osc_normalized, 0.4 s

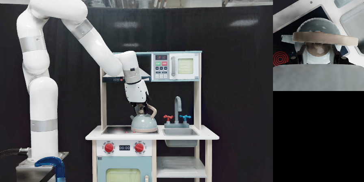R 371 251 103, 21 34 -92, 86 -52 0, 43. Camera 377 -864 248, -3 100 -4, 100 3 -1

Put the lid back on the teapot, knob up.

[0.017, 0.023, -0.005, 0.014, -0.013, 0.000, 0.26]
